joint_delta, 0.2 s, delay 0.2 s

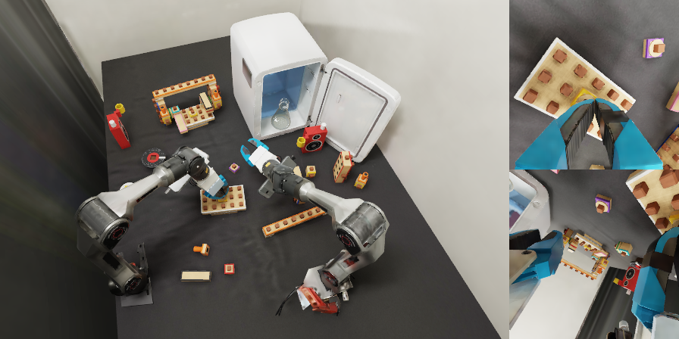R joints 21 89 -54 -63 17 -2, 441 -55 134, 74 29 -60, -61 68 -42, 21. L joints 33 98 -73 -1 56 50, 284 40 69, 19 -18 -97, 69 -68 26, 0. Camera -191 -45 1030, 51 -3 -86, -3 -100 1

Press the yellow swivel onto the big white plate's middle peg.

R500500500500500500499 L506486494492519503500
